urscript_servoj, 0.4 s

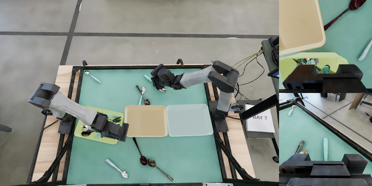R joints -33 109 53 12 12 11, 235 -94 14, 53 52 -68, 71 -71 1, 36. L joints -17 97 57 -40 -2 -8, -99 207 48, -2 -17 -99, -98 22 -2, 17. Camera -297 19 1019, 42 0 -91, -1 -100 -1
servoj([-0.5775, 1.9111, 0.9284, 0.2172, 0.2166, 0.1875]) # right
rq_move(130) # right
servoj([-0.2940, 1.6959, 0.9905, -0.6983, -0.0415, -0.1459]) # left
rq_move(197) # left

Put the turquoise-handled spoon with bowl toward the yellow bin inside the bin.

servoj([-0.2941, 1.6768, 0.9901, -0.6947, -0.0357, -0.1458]) # left
rq_move(255) # left
